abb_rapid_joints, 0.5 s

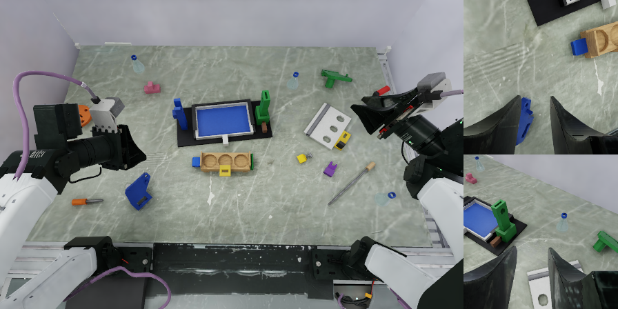R joints -24 70 30 38 -64 -1, 339 -295 233, 78 63 0, 63 -78 0, 33. L joints 2 60 40 -34 26 2, 249 241 129, 55 -41 -73, -25 -91 32, 30. Camera 1 -1 720, 39 1 -92, 1 -100 0
T_ROB_R: MoveAbsJ [-24.0,69.9,30.4,37.7,-63.8,-1.4], vmax, fine, tool0;
T_ROB_R: g_MoveTo 32.8;
T_ROB_L: MoveAbsJ [1.9,60.3,40.4,-33.7,25.6,2.4], vmax, fine, tool0;
T_ROB_L: g_MoveTo 30.1;

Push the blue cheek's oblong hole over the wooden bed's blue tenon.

T_ROB_R: g_MoveTo 33.5;
T_ROB_L: MoveAbsJ [24.1,97.2,65.5,-78.0,43.7,59.2], vmax, fine, tool0;
T_ROB_L: g_MoveTo 29.1;
